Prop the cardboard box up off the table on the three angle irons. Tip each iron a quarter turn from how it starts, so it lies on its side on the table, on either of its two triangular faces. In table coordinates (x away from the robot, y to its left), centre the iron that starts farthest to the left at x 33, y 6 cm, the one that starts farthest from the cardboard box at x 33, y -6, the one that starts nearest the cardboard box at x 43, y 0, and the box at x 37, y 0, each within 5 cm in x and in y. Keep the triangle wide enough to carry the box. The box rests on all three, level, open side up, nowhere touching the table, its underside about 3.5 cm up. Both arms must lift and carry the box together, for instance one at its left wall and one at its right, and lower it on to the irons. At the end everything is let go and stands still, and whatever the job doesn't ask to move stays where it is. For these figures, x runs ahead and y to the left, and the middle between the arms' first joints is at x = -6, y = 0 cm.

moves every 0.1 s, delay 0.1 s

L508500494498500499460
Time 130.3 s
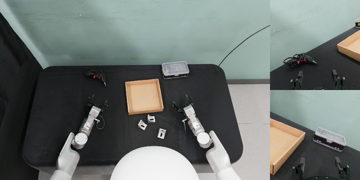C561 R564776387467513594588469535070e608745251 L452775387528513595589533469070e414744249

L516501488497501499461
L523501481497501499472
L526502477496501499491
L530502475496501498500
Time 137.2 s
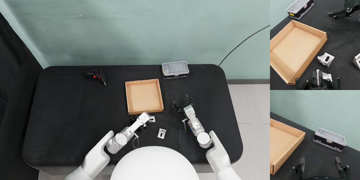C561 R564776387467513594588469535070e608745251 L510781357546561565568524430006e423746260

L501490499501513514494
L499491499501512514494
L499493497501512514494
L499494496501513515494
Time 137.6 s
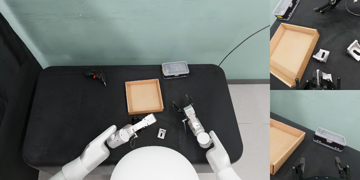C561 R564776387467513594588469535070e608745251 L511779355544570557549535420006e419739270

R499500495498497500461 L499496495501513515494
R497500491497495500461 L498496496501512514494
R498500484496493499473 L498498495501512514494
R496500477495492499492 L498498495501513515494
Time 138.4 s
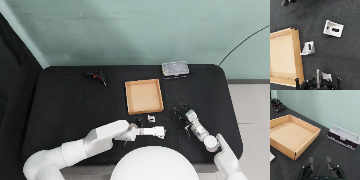C561 R559776374451523584580473554032e617739246 L509779349529585543498546411006e417719291

R496500475495492499500 L500500493501513514494
R495500475495491499500 L500500494501513514494
R495500474495491499500 L499502493500513514494
R496500475495491499500 L499501494501513514494
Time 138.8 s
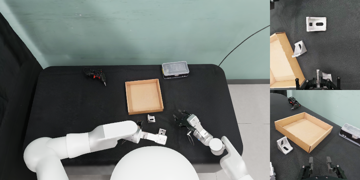C561 R556776363441529575572477565032e623734242 L508780345518590539473543414006e421708299

R496501475494491499500 L498502493501513515494
R496500475495492498500 L499503492501513515494
R496500480495492498500 L499504493501514514494
R497501485494491499500 L498505493500514514494
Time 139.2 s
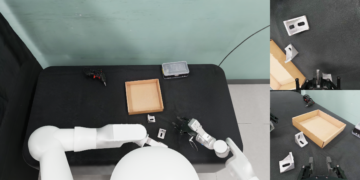C561 R554776353432535565563482576032e627728241 L506782341506593537449535421006e428699305

R498499490495491500500 L498507493500513514494
R499500492495492499500 L500508494501513514494
R499501492495492499500 L500510495501513515494
R499501492495491499500 L500510496500513515494e534482509
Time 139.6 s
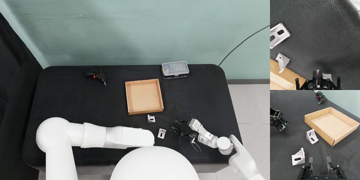C561 R552776348425540552552488585032e629725243 L505786338493592537429522433006e437692309

R499501493495491499500 L501510497500513514494e535483507
R499500495496493499500 L501509500501512513494
R499500497497496500500 L501507499500508509494
R498501497497496500500 L502505500500506506494
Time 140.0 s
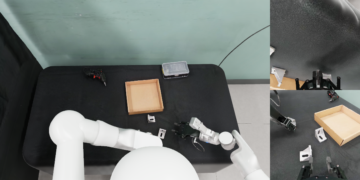C561 R552777345420544541542493590032e629725246 L504789337483590539417508445006e448687312

R498501496497494499500 L501506500500506506494
R498500496497494500500 L501506499500506506494
R497502497497495500500 L501506499500504504494e513497500
R495504497497495499500 L502507500e508500500
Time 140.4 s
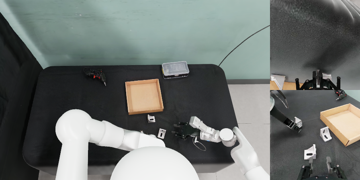C561 R551777343417546531534498594032e629725249 L504792336478589541412500452006e454687312

R496502498498497500500 L502504501
L502502500
L502501500
L502501500
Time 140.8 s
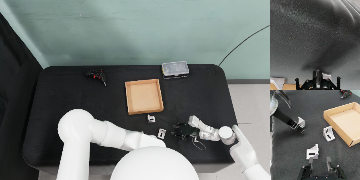C561 R550778342416547528531500595032e628726250 L504793336477588541412499453006e456687312

L502501500
hold
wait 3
L500499500500500500521
L500499499500500500521
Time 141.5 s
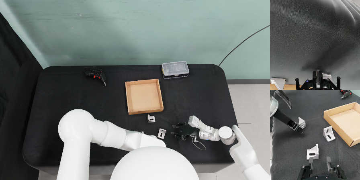C561 R550778342416547527531500595032e628726250 L504794336478588541412499453007e456687312

L501498499500500500517
L501496498500500500505
L499487497501501500500
L498480497501502500500
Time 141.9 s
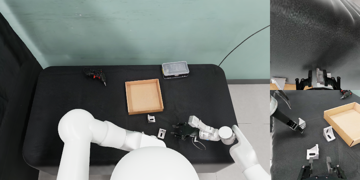C561 R550778342416547527531500595032e628726250 L505792336478588541411499454026e455686312

L486478505500503499500
L474480512500503499500
L468480516501502500500
L480488510e485482497
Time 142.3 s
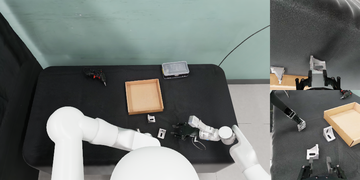C561 R550778342416547527531500595032e628726250 L500785337480588542409500458026e449680312

R494503502 L480492511501500500521e485485496
R488507503500499500500 L473491513500502500521
R485509504 L465489517500502500514
R491506503 L477493511
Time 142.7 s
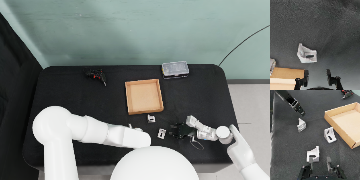C561 R547780343416547527530500595032e626728252 L489781343482588543408500461045e440673310

R490507503 L478494511501501501500
R487510504 L473494514500503500500
R483511504500499500500 L465492517500502500500
R490506503 L477494511
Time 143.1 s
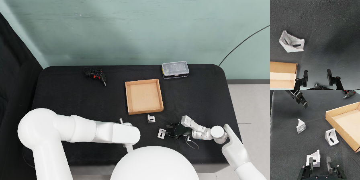C561 R542783344416547527530500595032e623731254 L481779348483588544407500464047e432670307

R491505503 L478495511501501500500e475506490
R490508504 L473495514501503500500e467509486
R490507503 L473497510
R493504502500500499492 L478496510500501499500
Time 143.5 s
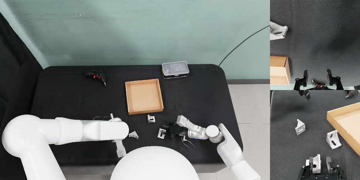C561 R537786346415546526529500596032e620734256 L469776354484588546405500468047e420670302

R495504502500500499492 L477495513501503500500
R496502502500500500471 L478496511501503500500e476509486
R499501501500500500475 L485497507500504500500e477514487
R501500501500500500487 L488500503500503499500
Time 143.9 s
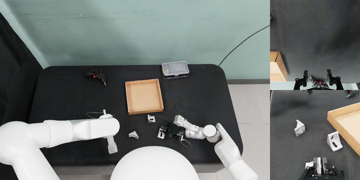C561 R535787346415547526529500596010e619735257 L462775358487587547403500474047e413670298

R501501500500500500495 L490499505501503500500
R500501500500500499495 L491499504500503500500
R500501500500500499495 L491498504500504500500e486509490
R499498500501498495495 L490498505501504500500e484512488
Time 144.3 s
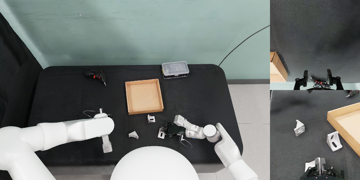C561 R535787346415547526529500596006e619735258 L459775360490587548402500480047e408672295

R498496500501496490495 L490500503500503499500
R498493499502495487495 L492499503500503500500
R498491500502495487495 L492498504501502500500
R498491501502495489495 L494498503500502500500e492506493
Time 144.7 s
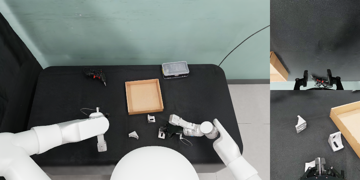C561 R535786346422559522524496597006e619733261 L456774362493587549401500486047e404675291

R497492501502495489495 L494499502500502500500e492508493
R497493500502495488495 L494499502
R497492500503496489495 L494500502500501500500
R498494501502498494495 L497499502
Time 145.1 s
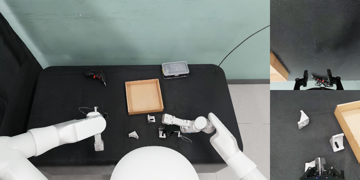C561 R534784346432571518516491598006e620730266 L454774363494587549401500489047e402676289

R498497500 L498499501
hold
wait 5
R498498499500498495495
R497496499501496490495
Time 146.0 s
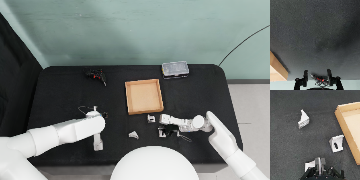C561 R533783346435574517514489598006e619729268 L453774363495587550401500490047e401676289

R493492499503494486495
R492492498503493483495
R488492496502492483495
R488493496502492483495
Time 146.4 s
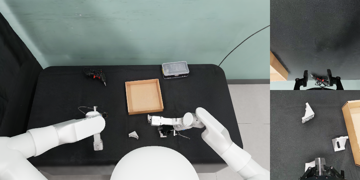C561 R532782344452587514503486599006e616726276 L453774363495587550401500490047e401676289

R487496496503492483495
R487498496503493483495
R487500494503493483495e479472536
R488501495503492482495e476467537
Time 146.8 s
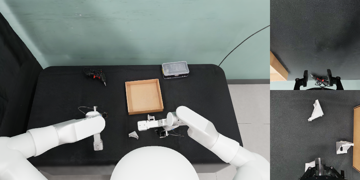C561 R527781342474596512489484598006e609720289 L453774363495587550401500490047e401676289

R493504498503492481495
R491505498503492482495
R493508497502493482495
R494510498502493482495e459470525
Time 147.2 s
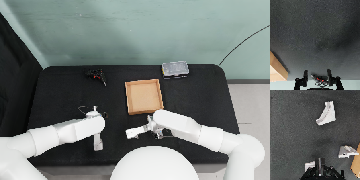C561 R524784340499599514475487596006e597709302 L453774363495587550401500490047e401676289

R496511499503493482495e456468522
R500509503504492481495
R500510500502493481495
R499510500502494483495
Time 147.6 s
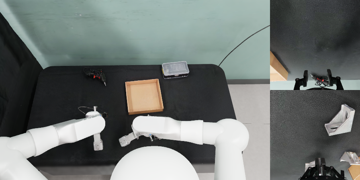C561 R523788339524596517463493592006e580700310 L453774363495587550401500490047e401676289

R498507501502496489495
R500505501502497492495e474487502
R501506501501497492495e474487501
R500505502502496492495
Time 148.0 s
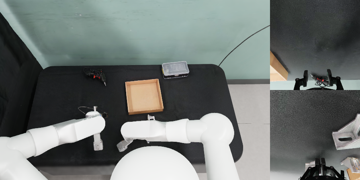C561 R523792338538590520456498590006e567696311 L453774363495587550401500490047e401676289

R500506501501498496495
R500507500
R501505500e493495500
R501503500e494493500
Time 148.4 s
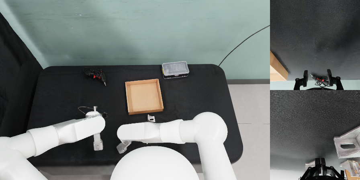C561 R523794338542588522454500589006e561695311 L453774363495587550401500490047e401676289

R501498503
hold
hold
hold
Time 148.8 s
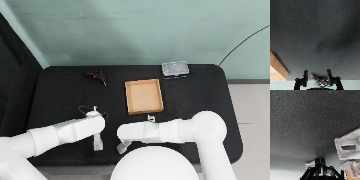C561 R523794339542588522454499589006e560693311 L453774363495587550401500490047e401676289

hold
R500500500500500500522
R500499500500500500522
R499498500500500500517
R498497499e492490500
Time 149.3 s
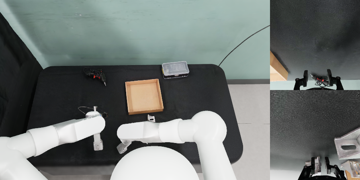C561 R523794339542588522454499589025e560692311 L453774363495587550401500490047e401676289

R495491498501494499500e491481500
R494482500503488498500
R494472506502484499500
R495464515503481499500
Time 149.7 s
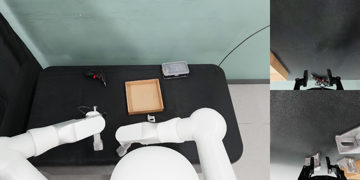C561 R521789338540587527444499583027e558686311 L453774363495587550401500490047e401676289

R499469523504481499505
R500479524503481499505
R503488519503481498500e510481498
R502492514503481498500
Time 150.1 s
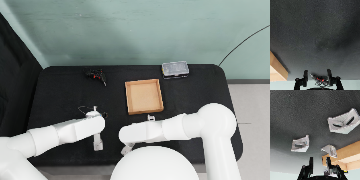C561 R520779346531586541423497564031e562675311 L453774363495587550401500490047e401676289

R502494511503481498500
R502495511503481499500
R503496509503481499500e521497500
R503497509503481498500e524501501
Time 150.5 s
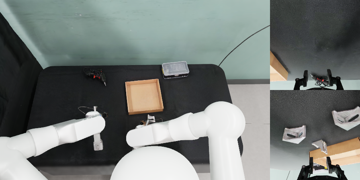C561 R519777351519583553408497538031e566670310 L453774363495587550401500490047e401676289

R502500507501482498500
R501500507501483499500
R503499506502490499500
R503500505502489499500e521507500
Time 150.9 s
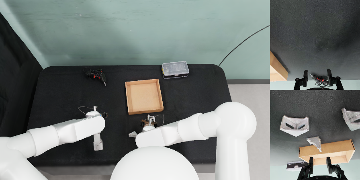C561 R519776354507581558401498514031e574669310 L453774363495587550401500490047e401676289

R500501506502484499500e526509499
R503503503500491500500
R501503503501492500500
R500504504502488499500
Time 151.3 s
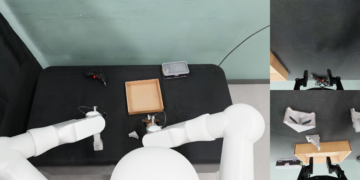C561 R519777356497579561400499496031e580671309 L453774363495587550401500490047e401676289

R503503503501493499500e514507499
R503500502e511508500
hold
hold
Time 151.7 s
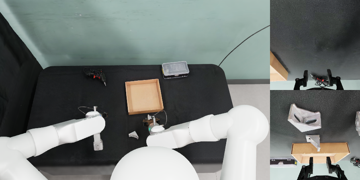C561 R520777357493579561401500488031e583672309 L453774363495587550401500490047e401676289

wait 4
R499507504
R498514508
R498518511
R499520511500501499500e502527503
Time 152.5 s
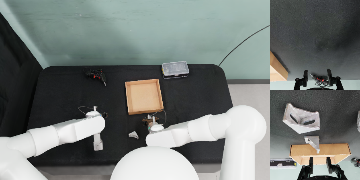C561 R519780360492579561401500488031e583675310 L453774363495587550401500490047e401676289

R499517510e505527502
R499516507
R499509506500500501493
R499506504500500500493
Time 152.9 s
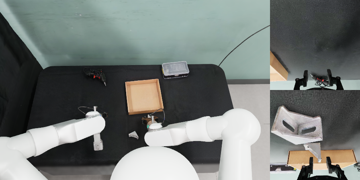C561 R519787363493579561401500489030e583683310 L453774363495587550401500490047e401676289

R499503501500500500471e503508500
R499501500500499500475e504507499
R500501499499500500487
R500501500500500500495
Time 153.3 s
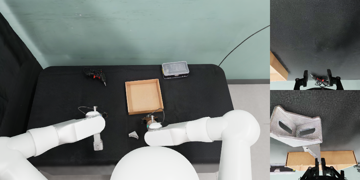C561 R519788364493579561401500489006e584685310 L453774363495587550401500490047e401676289

R500501500500500500495
R500501499500500500495
R501498500498504503495
R502496502495508507495
R502493504493511510495
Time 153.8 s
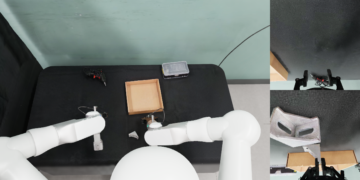C561 R519788364493579561400499491006e584686310 L453774363495587550401500490047e401676289

R503491505493513512495
R502491505493513513495
R503491505493513512495
R504491506493514512495
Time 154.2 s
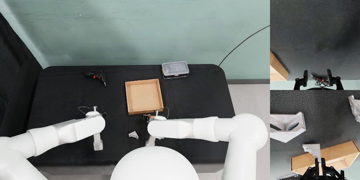C561 R520785365489585552403480511006e591687308 L453774363495587550401500490047e401676289

R503491505493514513495
R503495504496508508495
R502498503499502502495
hold
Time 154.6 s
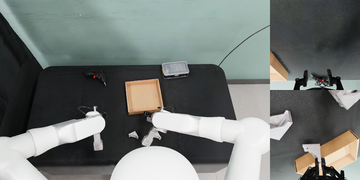C561 R521783366485587547409469527006e596689306 L453774363495587550401500490047e401676289

R499498501
R499498501
R499498501
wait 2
R500498501498504503495
R501497502496507507495
R503496503494510510495
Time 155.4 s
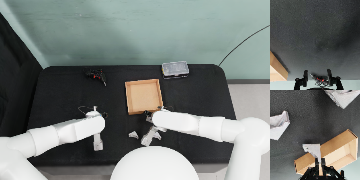C561 R520782366483587546411467530006e597689306 L453774363495587550401500490047e401676289

R504496503493513511495
R503496503493513511495
R502496502493513511495
R502497502493513512495
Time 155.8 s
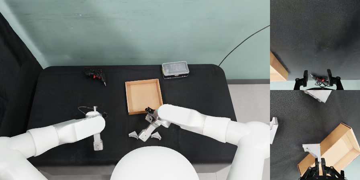C561 R521780367477588541424458549006e601692304 L453774363495587550401500490047e401676289

R501498502492513512495
R502500502492513511495
R501499502493513511495
R501501501493513512495
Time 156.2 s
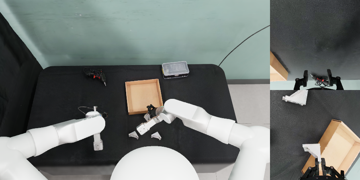C561 R520779367468588536442452566006e604696302 L453774363495587550401500490047e401676289

R501502501493513512495
R501504500492513511495
R500504500492513511495
R500505500492513511495
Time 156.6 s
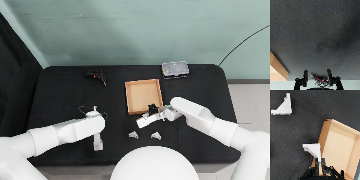C561 R520779367459585533465452580006e607700299 L453774363495587550401500490047e401676289

R501506499492513511495
R501507499493513511495
R501508499493513511495
R501509498492513512495
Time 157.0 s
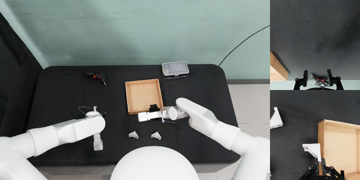C561 R519781367451581533488457589006e609706296 L453774363495587550401500490047e401676289

R502510498492513512495
R504511498492513511495
R504512497492513511495
R504512497492513511495
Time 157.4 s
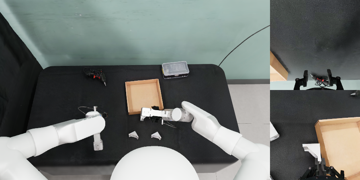C561 R518784367443575534513467594006e611712292 L453774363494587550401500490047e401676289

R504512497492513511495
R504511497492513511495
R504512496492512511495
R503512496492512511495e503519484
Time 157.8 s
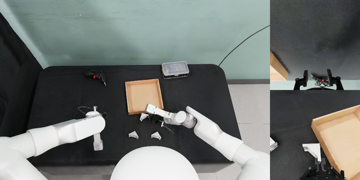C561 R519787366438569537534482592006e613718287 L453774363494587550401500490047e401676289

R503511497493512510495e502518485
R503508497495508506495
R502508497496506505495
R502507498496507506495
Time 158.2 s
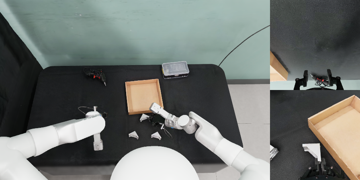C561 R519790365435564541549494587006e614724282 L453774363494587550401500490047e401676289

R502508497497505504495
R502506498
R501506500
R501504500
